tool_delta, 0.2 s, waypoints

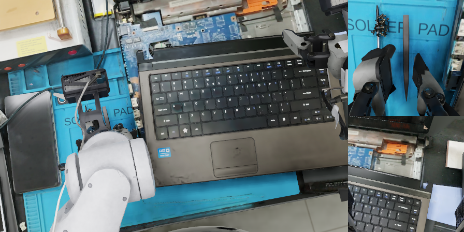R 221 723 254, -24 61 75, 95 -1 31, 121. L -113 871 103, -15 93 33, 97 7 23, 19. Camera 896, 0 99 15, 100 0 0

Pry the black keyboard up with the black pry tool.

L498501507500499500499
